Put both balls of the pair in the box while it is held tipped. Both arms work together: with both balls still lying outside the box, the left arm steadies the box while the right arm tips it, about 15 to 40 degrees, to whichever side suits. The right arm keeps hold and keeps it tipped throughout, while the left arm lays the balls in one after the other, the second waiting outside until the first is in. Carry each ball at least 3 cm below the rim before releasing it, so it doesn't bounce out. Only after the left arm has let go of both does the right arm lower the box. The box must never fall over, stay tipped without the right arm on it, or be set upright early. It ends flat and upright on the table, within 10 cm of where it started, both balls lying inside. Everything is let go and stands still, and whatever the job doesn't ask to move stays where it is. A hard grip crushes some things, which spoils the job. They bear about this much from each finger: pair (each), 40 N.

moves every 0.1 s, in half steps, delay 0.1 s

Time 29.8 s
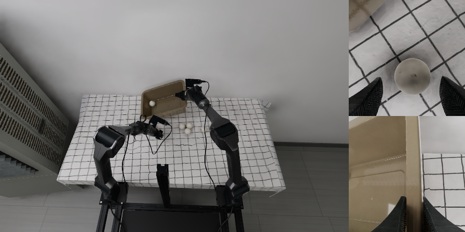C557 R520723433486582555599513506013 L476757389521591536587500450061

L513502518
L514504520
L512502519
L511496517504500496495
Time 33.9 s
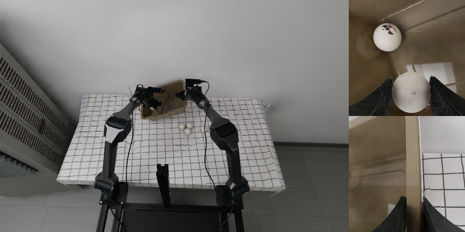C557 R520723433486582555599513506013 L471746427513595527597493476038

L508526503
L507520505
L507514505
L507512505
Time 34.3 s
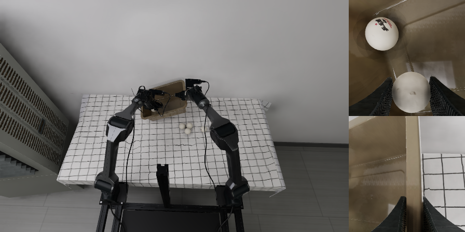C557 R520723433486582555599513506013 L472750428513596526597493477038

L508512503501498502500
L508514503
L506510504
L504504503
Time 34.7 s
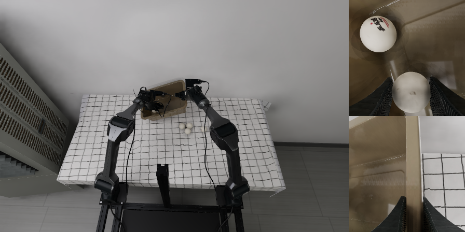C557 R520723433486582555599513506013 L472753428512596526597494478038

L504498503
L504496503
L503496501
L503496501
hold
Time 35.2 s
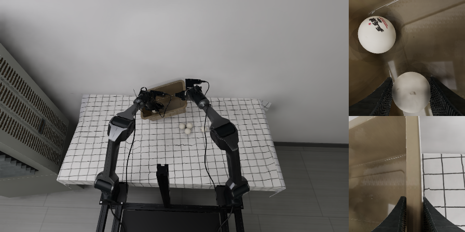C557 R520723433486582555599513506013 L473753428512596526597494478038

hold
hold
hold
hold
L501498502500500500515
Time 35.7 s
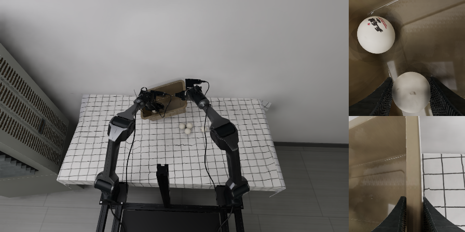C557 R520723433486582555599513506013 L473753428512596526597494478038

L500498500500500500515
L500498500500500500509
hold
hold
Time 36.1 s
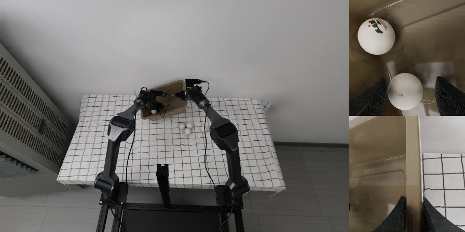C557 R520723433486582555599513506013 L473753428512596527597494478052

hold
L494480496502500499500
L487458497504498500500
L476436492506500499500
L466422486509500500500
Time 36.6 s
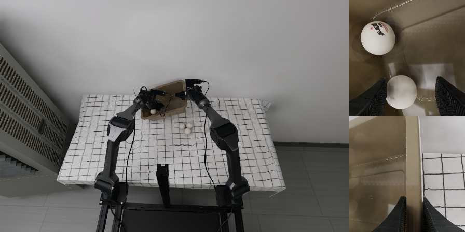C557 R520723433486582555599513506013 L473747429513595530597494478052

L459426480507500501500
L452432470508500503500
L448438463508502503500
L449440461511502504500
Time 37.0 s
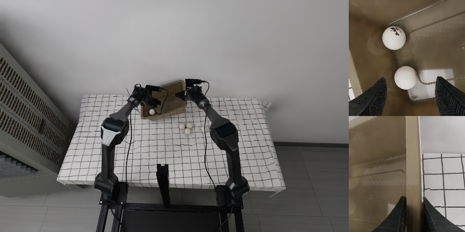C557 R520723433486582555599513506013 L466734424513593535597495478052

R504508500500500504490 L448438463514502502524
R512518501500500509490 L446436464514502502524
R513522500501498511490 L450442467514502502512
R526538503500498518490 L457452472513502503526
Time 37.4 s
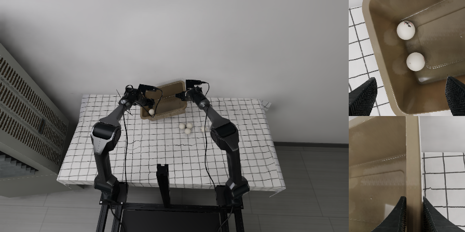C557 R520726433483581555598517506013 L459724419512590541597498477075

R537552502499498525490 L462458474512502501525
R539560503499498530490 L474476484507502501513
R535558503500498527490 L483488493
R528546502500498522490 L492498497
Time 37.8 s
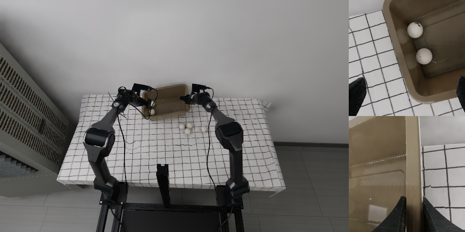C557 R525735432470578554594533505013 L455718416512588546597500475099

R519530502501498515490 L494502496
R515524504502500513490 L495502498
R513520503501500511490 L495502498
R513518503501500511490
